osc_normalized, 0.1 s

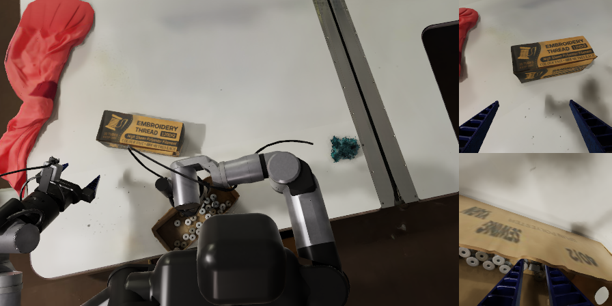R 254 79 53, -1 -1 -100, 86 -51 0, 31. L 339 417 222, 74 -31 -60, -39 -92 -1, 103. Camera 71 -1 1221, 29 -2 -96, -5 -100 1

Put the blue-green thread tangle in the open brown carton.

[0.002, -0.009, 0.096, -0.008, -0.004, -0.088, 0.40, 0.000, 0.000, 0.000, 0.000, 0.000, 0.000, -1.00]
